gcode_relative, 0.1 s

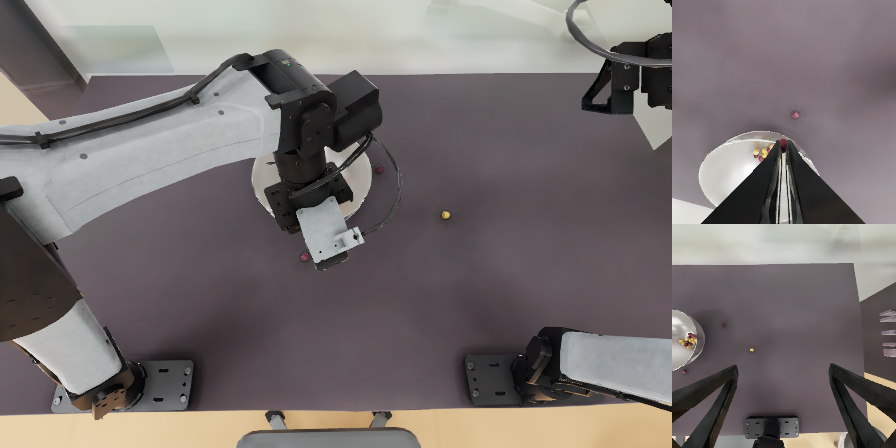R 279 -357 310, 47 0 -88, 0 -100 0, 98. L 207 19 133, -7 -7 -100, -41 91 -4, 8. Camera -33 -2 617, 45 -2 -89, -2 -100 1

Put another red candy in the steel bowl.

T2 G91 G1 X13.3 Y-0.7 Z-0.3 A-1.4 B0.2 C0.9 S6.8
